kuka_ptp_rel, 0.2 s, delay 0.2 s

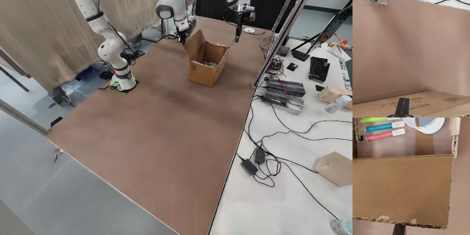R joints 11 -16 29 -137 30 132 23, 353 -155 286, 2 32 -95, 0 -95 -32, 0. L joints -13 39 -23 -75 -9 138 -23, 708 67 295, 21 -52 -83, -6 -85 52, 0. Camera 846 -1152 849, -29 50 -82, 87 49 -1

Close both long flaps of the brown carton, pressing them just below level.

R: PTP_REL {A1 -0.27, A2 1.12, A3 -0.20, A4 1.24, A5 -0.68, A6 -0.25, A7 0.09}
R: GRIP(0.4)
L: PTP_REL {A1 -0.24, A2 -0.74, A3 0.16, A4 -0.75, A5 0.07, A6 -0.57, A7 -0.50}
